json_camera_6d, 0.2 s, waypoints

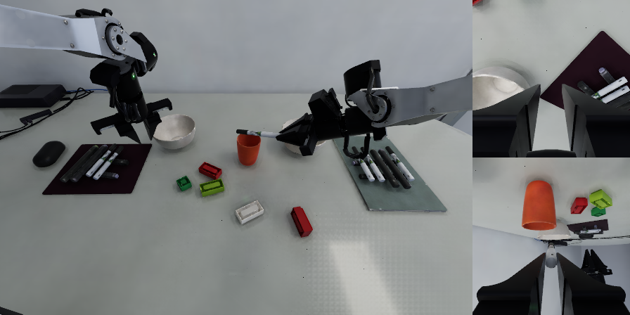R 112 -54 480, -75 11 65, -45 63 -63, 13. L -235 -49 496, -13 56 82, -80 43 -42, 24. Camera 463, 0 -70 -71
{"right": {"position": [0.112, -0.054, 0.480], "rotation": [0.476, 0.772, 0.421, -0.455, 0.626, -0.634], "gripper": 0.013}, "left": {"position": [-0.235, -0.049, 0.496], "rotation": [0.587, 0.711, -0.388, -0.798, 0.428, -0.423], "gripper": 0.024}}

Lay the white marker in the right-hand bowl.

{"right": {"position": [0.151, -0.067, 0.480], "rotation": [0.484, 0.790, 0.376, -0.523, 0.606, -0.599], "gripper": 0.000}, "left": {"position": [-0.266, -0.046, 0.502], "rotation": [0.487, 0.757, -0.435, -0.866, 0.354, -0.352], "gripper": 0.024}}
